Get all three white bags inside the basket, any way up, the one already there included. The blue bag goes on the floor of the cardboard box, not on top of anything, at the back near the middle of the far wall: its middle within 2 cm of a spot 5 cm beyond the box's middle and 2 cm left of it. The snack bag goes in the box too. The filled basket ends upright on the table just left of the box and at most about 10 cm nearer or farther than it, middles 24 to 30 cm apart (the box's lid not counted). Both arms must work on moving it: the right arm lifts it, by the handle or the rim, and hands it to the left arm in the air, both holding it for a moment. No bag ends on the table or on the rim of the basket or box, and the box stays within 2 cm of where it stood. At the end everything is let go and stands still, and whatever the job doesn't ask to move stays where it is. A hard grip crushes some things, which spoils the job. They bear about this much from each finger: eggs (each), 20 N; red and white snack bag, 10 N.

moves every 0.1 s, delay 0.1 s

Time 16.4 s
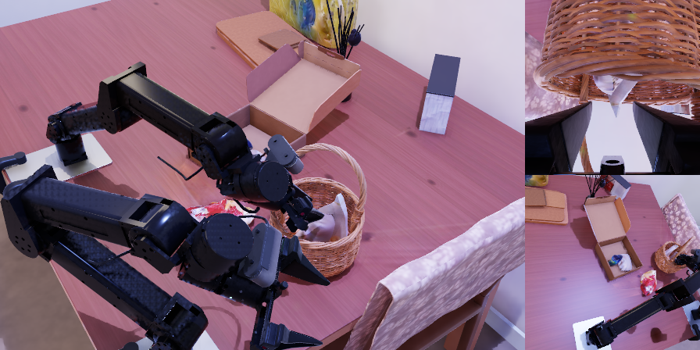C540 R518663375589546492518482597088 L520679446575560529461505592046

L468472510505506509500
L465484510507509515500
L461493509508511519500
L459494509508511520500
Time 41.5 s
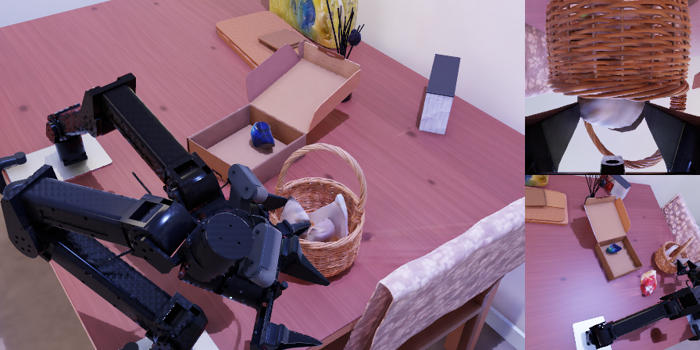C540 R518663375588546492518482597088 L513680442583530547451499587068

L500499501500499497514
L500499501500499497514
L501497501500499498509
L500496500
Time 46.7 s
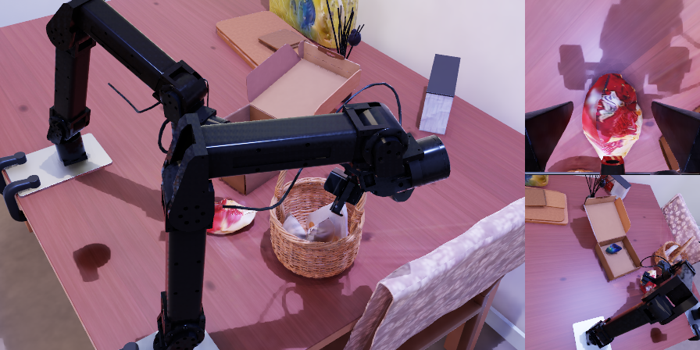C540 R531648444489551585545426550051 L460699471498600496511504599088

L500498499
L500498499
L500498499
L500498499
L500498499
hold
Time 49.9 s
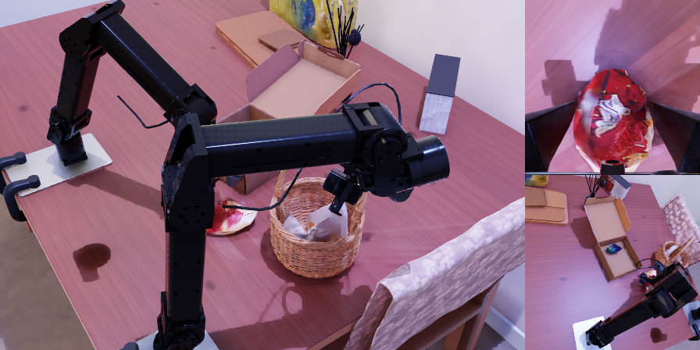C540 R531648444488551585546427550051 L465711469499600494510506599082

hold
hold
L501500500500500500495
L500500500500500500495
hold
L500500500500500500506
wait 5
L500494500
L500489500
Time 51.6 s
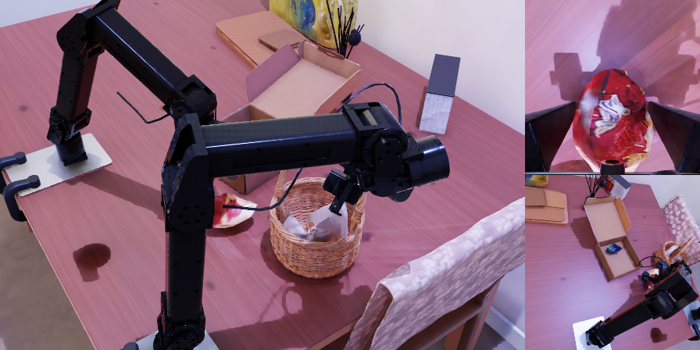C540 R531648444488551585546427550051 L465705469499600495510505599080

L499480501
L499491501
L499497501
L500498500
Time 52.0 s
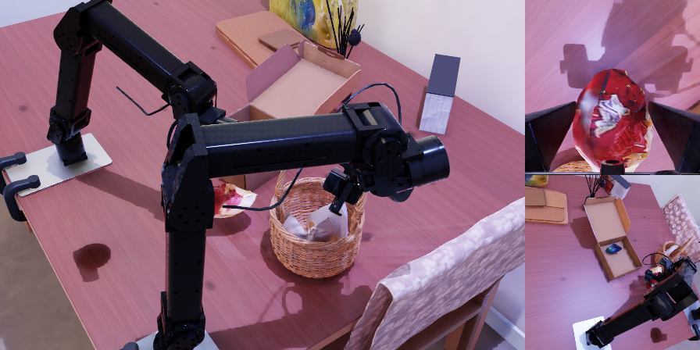C540 R531648444488551585546427550051 L465699469499600495510505599080

L500498500
L501498500
L500498500
hold
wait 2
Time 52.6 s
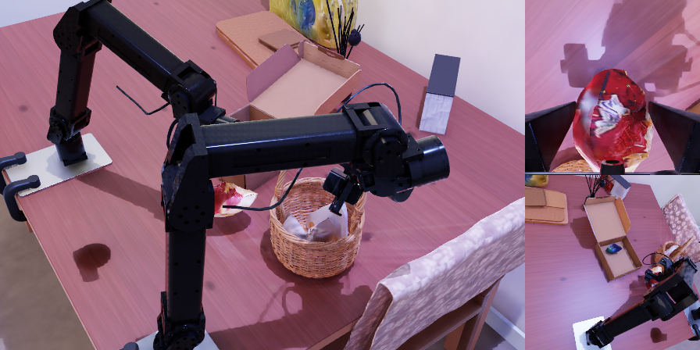C540 R531648444488551585546427550051 L465698469499600495510505599080

hold
L497493510
L494485521
L493476535
L491473543
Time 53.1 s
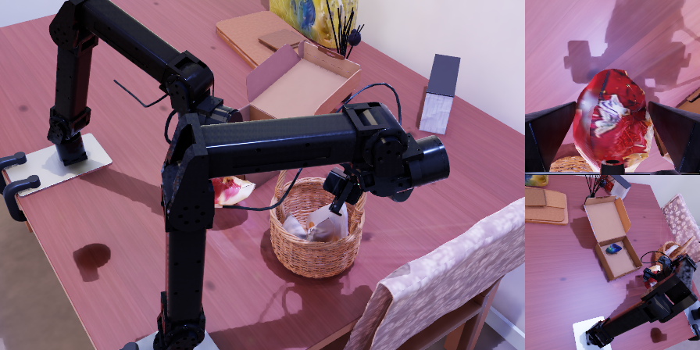C540 R531648444488551585546427550051 L464694475500600494509506599080

L497481542500506502500
L503489538500511504500
L506495534499513504500
L508497533498514504500
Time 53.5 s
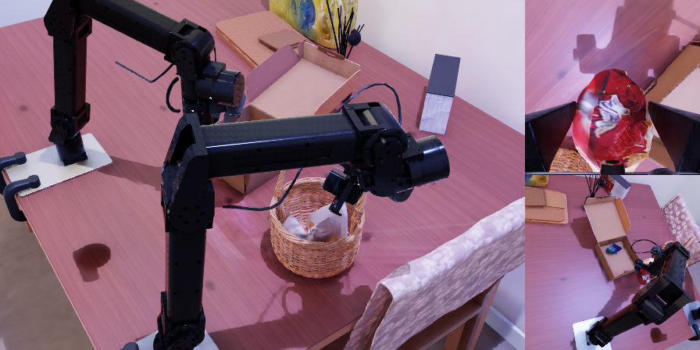C540 R531648444488551585546427550051 L464687491498600495514505599080

L510499533498514504500
L512501533498515504500
L512501532497515504500
L512500532496515504500
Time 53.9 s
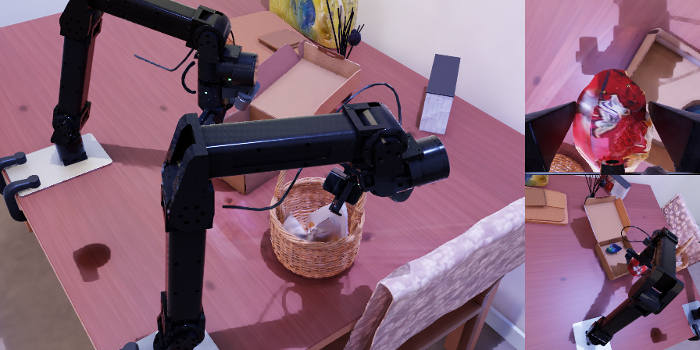C540 R531648444488551585546427550051 L469687504493600494529508595080

L511501531495514504500
L510506529494514504500
L510512527494514504500
L506521516495510503500
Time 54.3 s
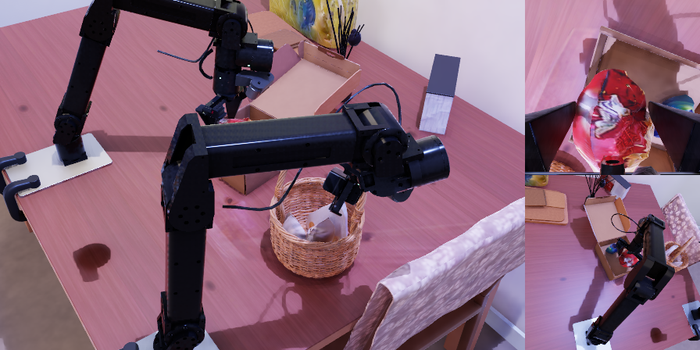C540 R531648444488551585546427550051 L474688518487599492543513590080

L502526505497505502500
L501519497498502501500
L502517497
L501516497
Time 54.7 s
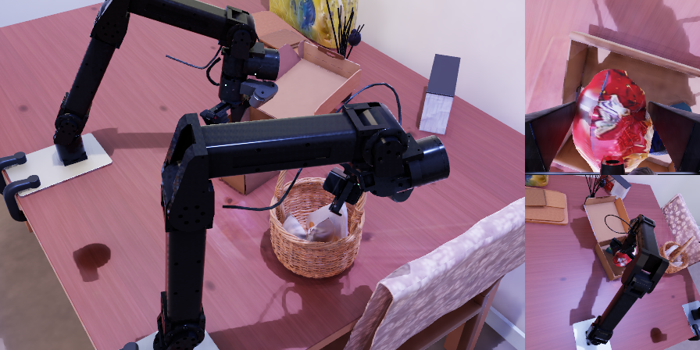C540 R531648444488551585546427550051 L475696521484598491547516587080

L501517497
L502513497
L502511497
L501510497
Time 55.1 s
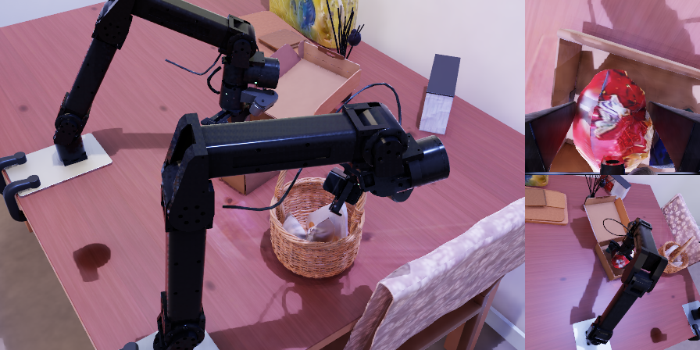C540 R531648444488551585546427550051 L475701522484598491547516587080

L500510497
L500509497
L500509496
L500509496
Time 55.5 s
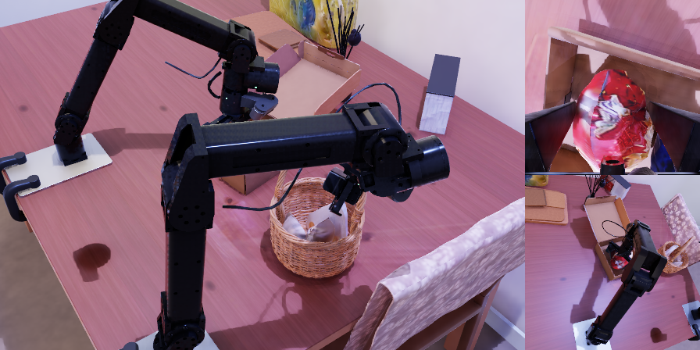C540 R531648444488551585546427550051 L475704522485598491547516587080

L500506497
L500503497
L500502497498501500514
L500502497498501500507
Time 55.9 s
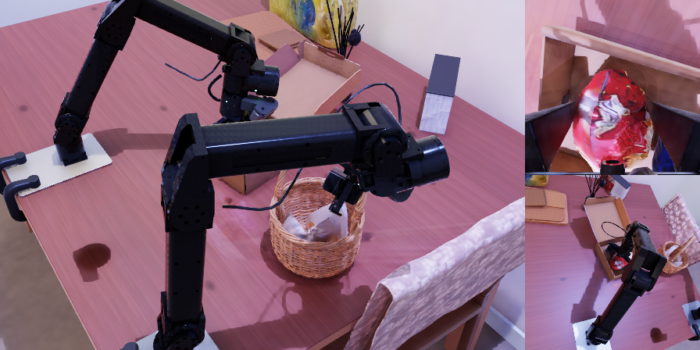C540 R531648444488551585546427550051 L475705521485598491547515587082

L500501497
L499501497
L499501497
L500501498
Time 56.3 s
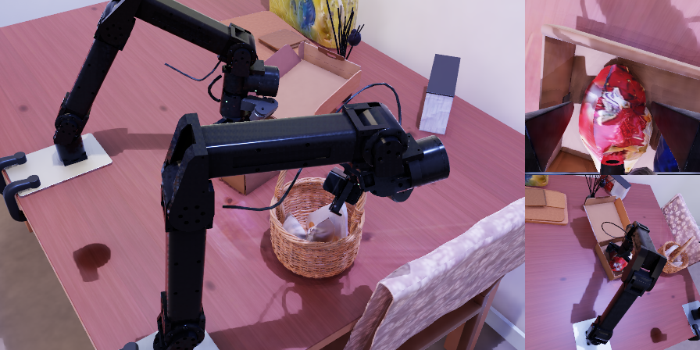C540 R531648444488551585546427550051 L475705521485598490548516586087

hold
hold
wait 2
R499505506500503499493 L500487500
R497510512501506499493 L499473500
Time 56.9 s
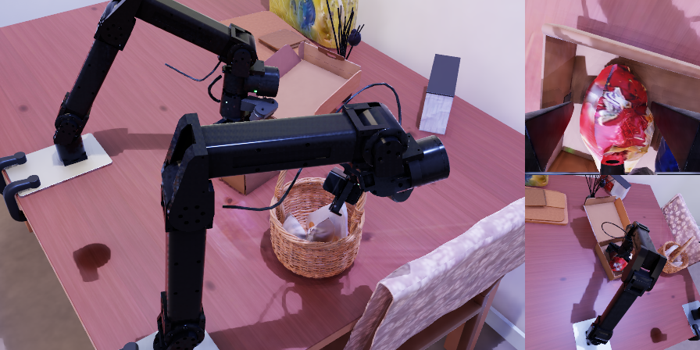C540 R530649444488550586547427549049 L475705521485598489548517586087

R500509515500505498500 L497463500
R503506514500503498500 L496460500
R504505509 L495472500
R503506509 L495475499500495500500
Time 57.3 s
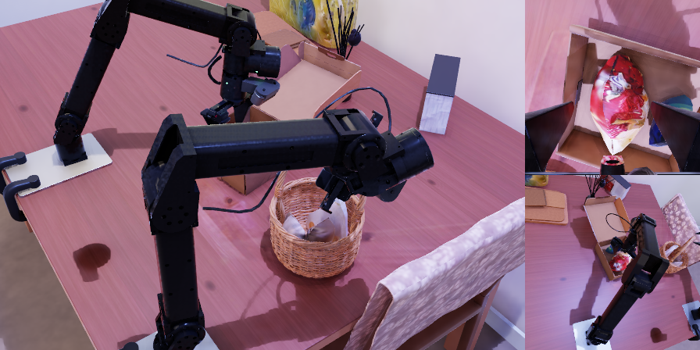C540 R529652449491550586549426547044 L476692521486598489548516586087

R502507511 L496473498501491499500
R502505508499501498460 L497471497501485496500
R503501503499501498460 L497474497501480495500
R503499500499501498471 L498477496501478494500
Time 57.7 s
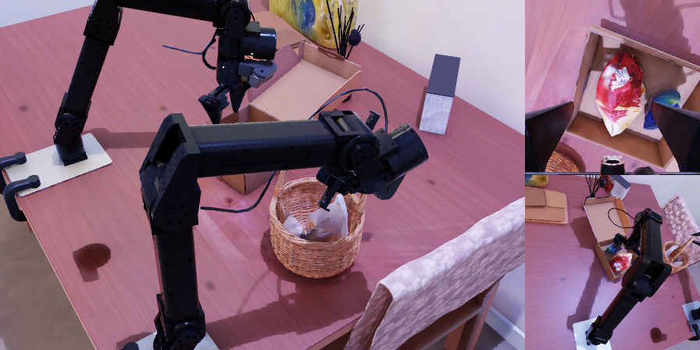C540 R529654453491549587548426547022 L475683520491599489539514591087

R502500499499501499486 L499477496502478493500
R502501499498501499486 L500477496502478493500
R502501499498501499486 L501477497502477493500
R502500498 L501478499503477493500
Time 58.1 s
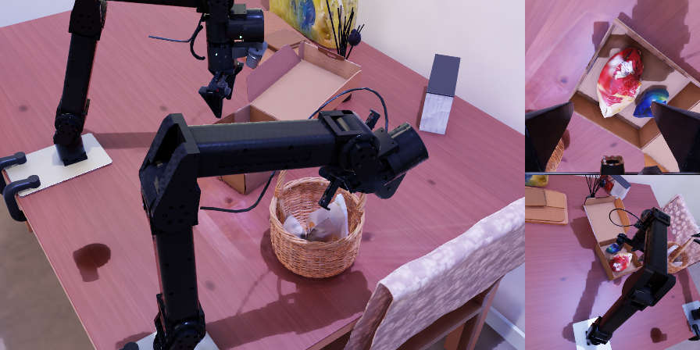C540 R529654453492549587548426547015 L475674518502599489515510598087

L501477499503477492500
R501493499 L501476499503477492500
R500487499 L501476500503477492500
R499475501 L501477501502477493500
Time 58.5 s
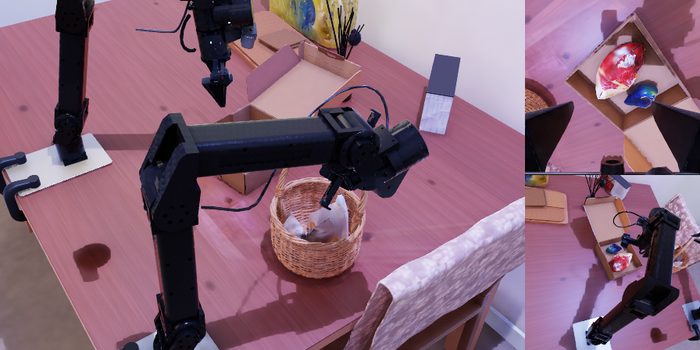C540 R530654452493553585549428549015 L474665516513599493489509599087

R498464503504498500490 L501477501501477492500
R496458504506497500490 L500478500498477492500
R494460504506497501490 L500477500496478492500
R494473504506498501490 L501477500495478491500
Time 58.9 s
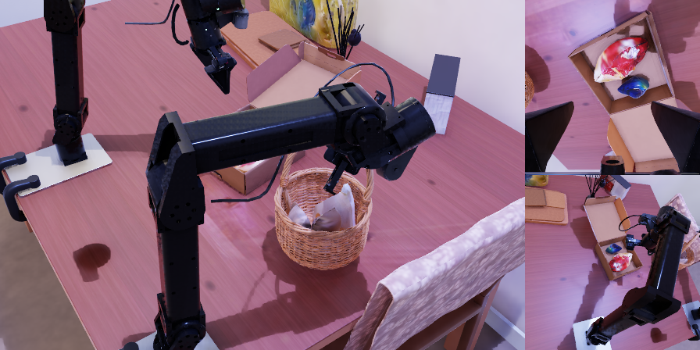C540 R531645451495555583548428551015 L474657515523597496464512593087

R494484505506498501490 L501477499495479491500
R495489505506497501490 L501477498494479490464
R495489505506497501490 L502477499494479490464
R495489505506497501490 L502476500494478490478
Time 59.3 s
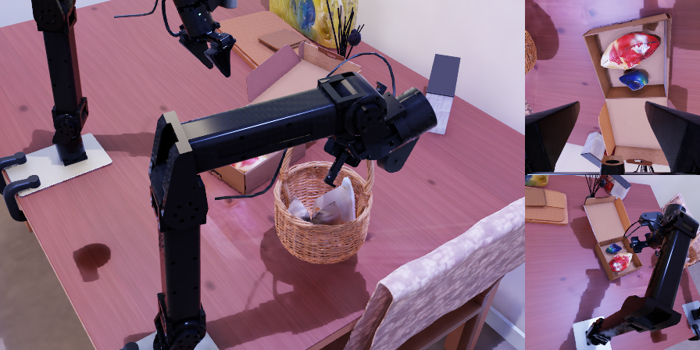C540 R531642451495556583549429551015 L474649513534594495445524580064

R496488505507498500490 L502476500495478490500
R496489505506498500490 L502484502498485493500
R497491503505498500490 L502486503498486494500
R498496501 L503486504498486494500
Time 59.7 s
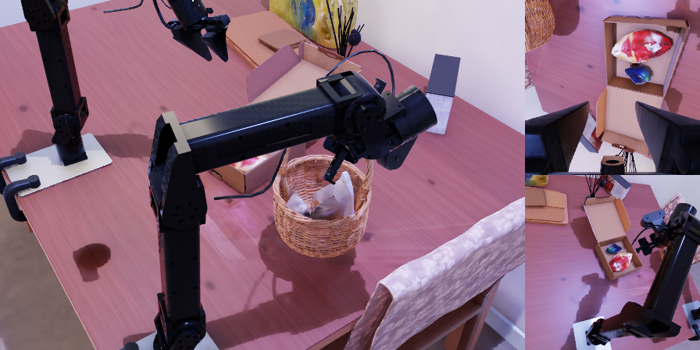C540 R530640452494552585548426548015 L474642511543590497432535565052

R499498501 L502484503498486493500
L502489504499490495500
L502491504500491496500
L502491504500491496500
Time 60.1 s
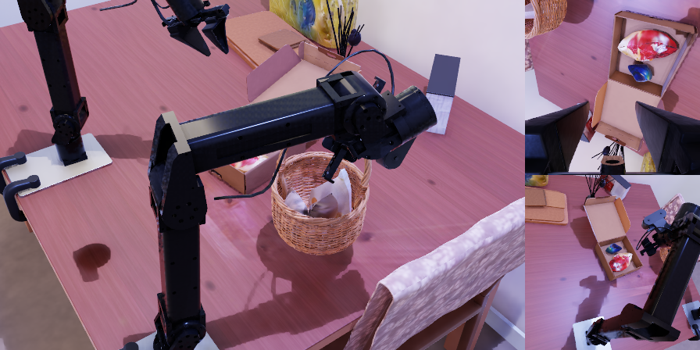C540 R529639453493551586548426548015 L474638511547588498427541554052

L501490504500491495500
L501489504499491495500
L501489504499490495500
L501491504500492496500
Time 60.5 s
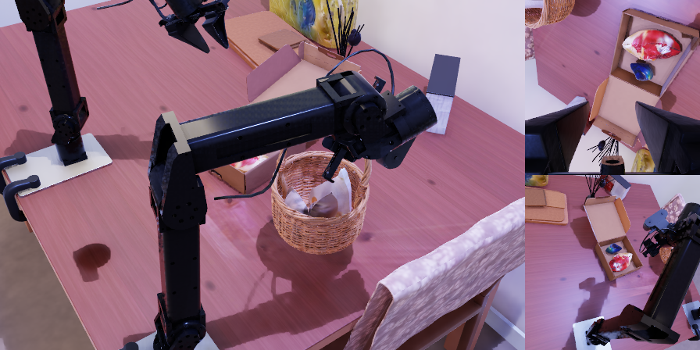C540 R529639453493550586548426547015 L474636510550586500424545547052

L501494505501494497500
L501496506502496498500
L501497505502497498500
L501497505502498498500
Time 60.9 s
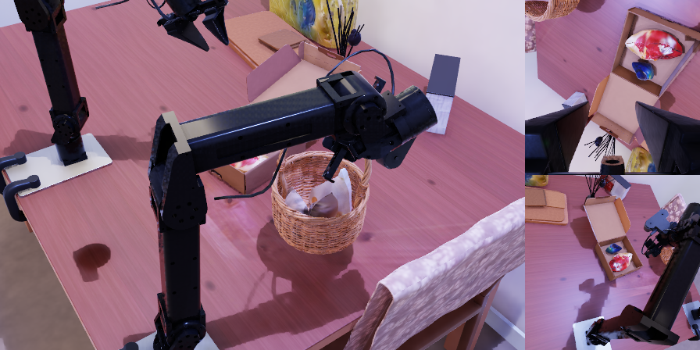C540 R529639453493550586548426547015 L474634510552586501423547543052

L501497505502498498500
L502497504502498498500
L501499503
hold
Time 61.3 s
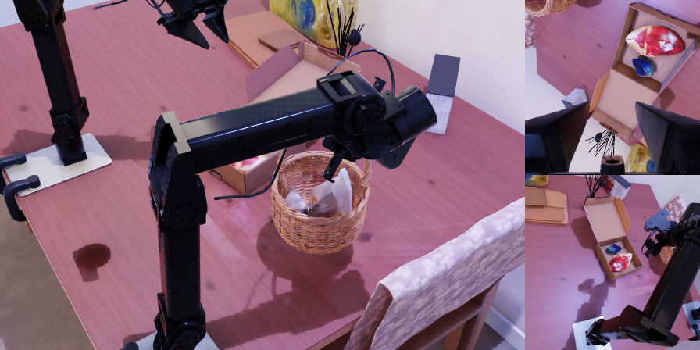C540 R529639453493550586548426547015 L474634511553585503423547543052

hold
hold
hold
R495493508 L502496498494495497500
R489486517 L504493496488490494500
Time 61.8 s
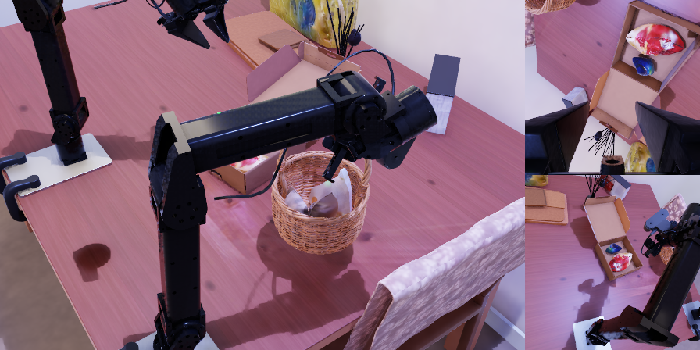C540 R529639453493550586548426547015 L475634511554584504422548541052

R485481525 L505491495486489493500
R484480527 L505492495487489494500
R488484524498502499490 L504494495488491495500
R489488525498507499490 L504494494487490495500
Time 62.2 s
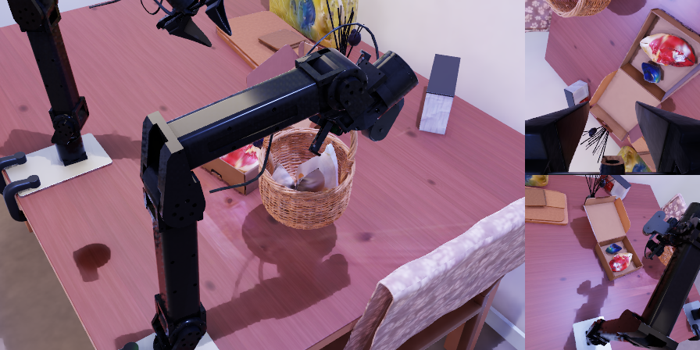C540 R523632463490549587547426547015 L476631510560580500422559523052

R488491528497511499490 L505492494486489494500
R493494522498511499490 L504493496489492495500
R494497523498514499490 L504493495489491495500
R494499526497519498490 L504493494487490494500
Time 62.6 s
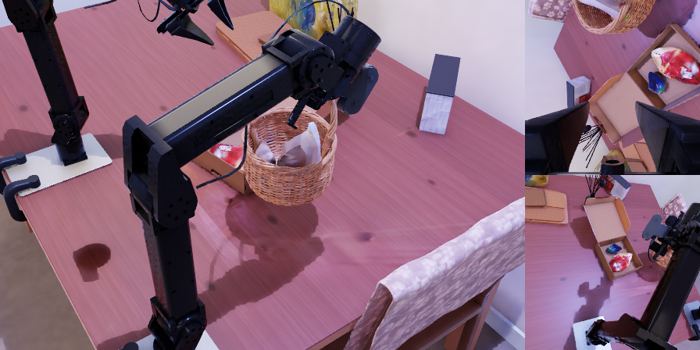C540 R516628472496550586551427545015 L477628509566575497425566504052

R498498521498517497490 L504494495489492495500
R498496521500517498490 L504493496489492495500
R498498525498520497490 L504493495488491494500
R498497523499518496490 L503494495489492495500
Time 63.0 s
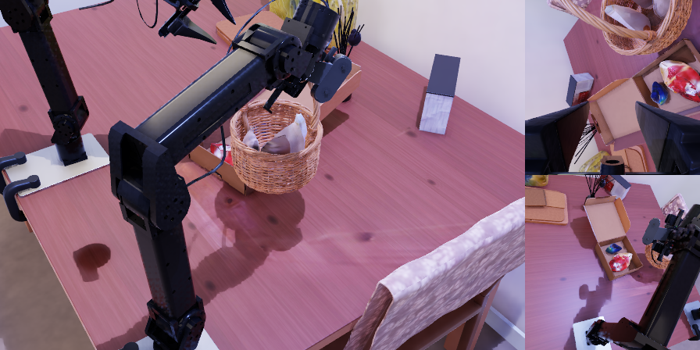C540 R511628481509554584558429539015 L479626508571570496430570486052

R498495524500519497490 L504493495489491495500
R499493527500522496490 L505492496488490494500
R502493523500519495490 L504494497490491495500
R501492520501518496490 L505493497489490494500
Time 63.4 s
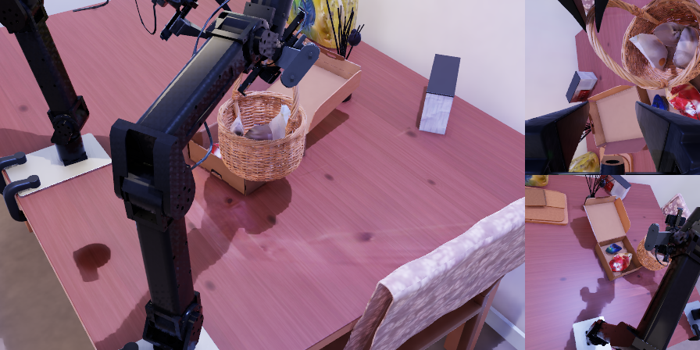C540 R504629492522557579564430533015 L480624507577564495438572469052

R502491519501519496490 L505493497487489494500
R506492512501516495490 L504495498490492495500
R510494502502511496490 L504495498489491494500
R513493497501508495490 L504494497487489493500
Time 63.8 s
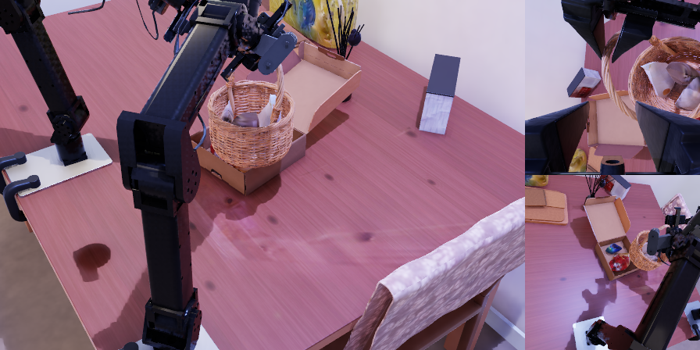C540 R500629499530558576567431526015 L481622506581558497448571452052

R514492497501508494490 L506493496485487492500
R512493497501507495490 L508493496484486492500
R512493497502506495490 L511497497489491495500
R509493498502505496490 L512500499495496498500
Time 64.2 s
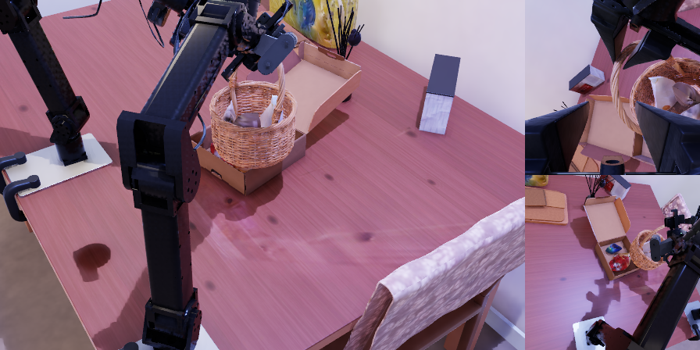C540 R501629499534558574567430524015 L484620505586550501463565434052

R506495499501503497490 L511503499
R503498499 L509503499
L508502499
L508501498
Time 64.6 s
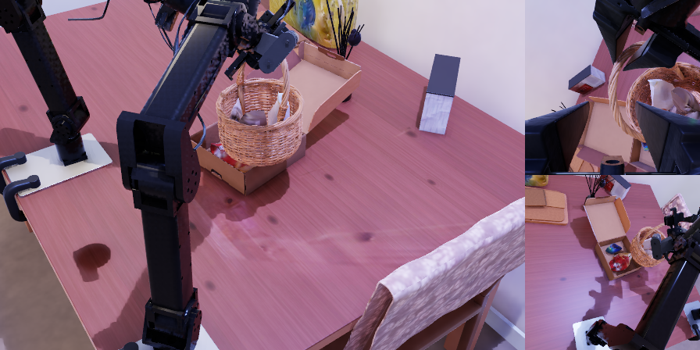C540 R503628499538556574566428521015 L488621504587550502465564432052

L508502498
L507502499
L504501499
L502500498
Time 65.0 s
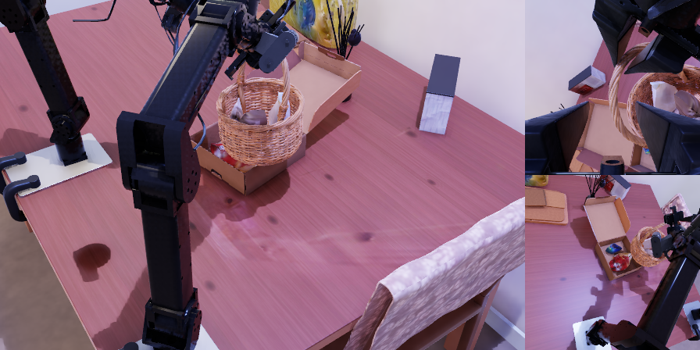C540 R503627499538556574566428521015 L490622504587550503465564431052

hold
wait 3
L506505500496500499493
L511509502494499499493
L510508502495499499500
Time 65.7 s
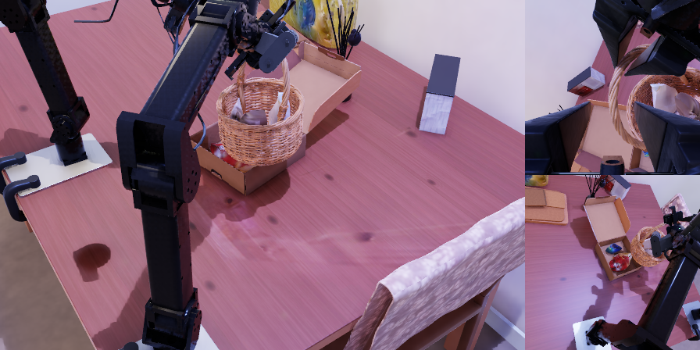C540 R503627498538556574566428521015 L492623505587549502466563430047

L509506500497500499500
L508504499
L508504500
L505504500
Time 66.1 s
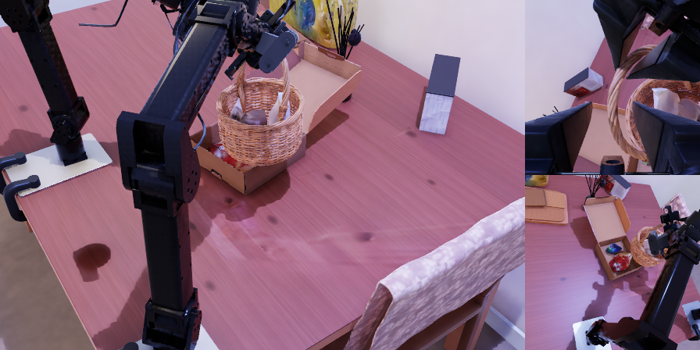C540 R503627499538556574566428521015 L495625505587549501467561428045

L505503500
L506503500
L507504500
L507504500
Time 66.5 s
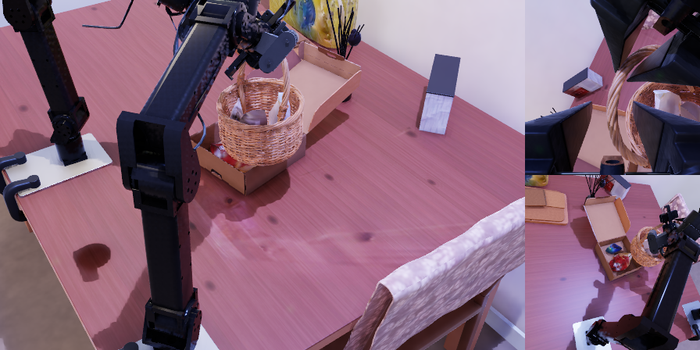C540 R503627499538556574566428521015 L497627505587549501467561428045

L505502499
L502501499500500500460
L500500499500500500460
L500499500500500500471
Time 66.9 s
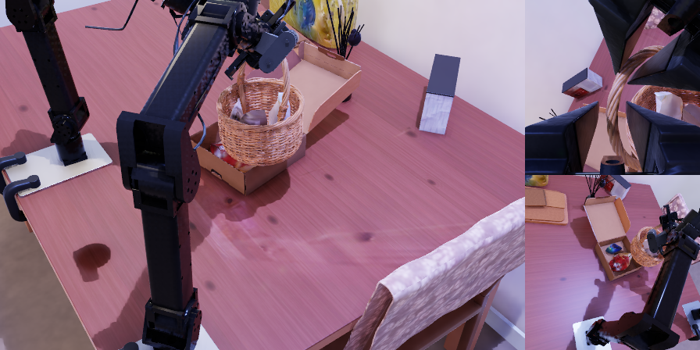C540 R503627499538556574566428521015 L499628505587549501467560428022

L500499501500500500487
L500499501500500500487
L500500500500500500487
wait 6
R500500500500500500531
R500500500500500500531
R500502499500500500524
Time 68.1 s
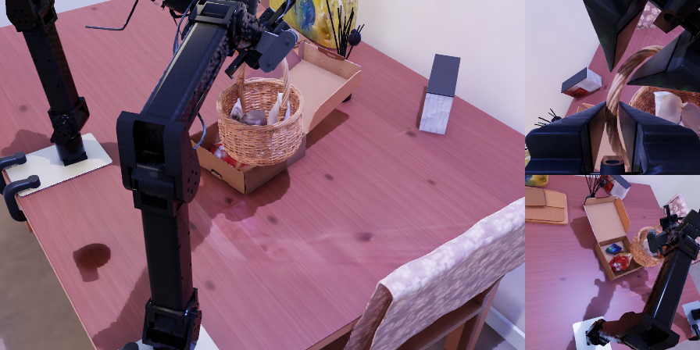C540 R503626499538554575566427520030 L499629505586550501466560428014

R500506499498500501505 L501493499
R500507499 L502492499499500497490
R499507499 L502492500
R499507499 L502493500
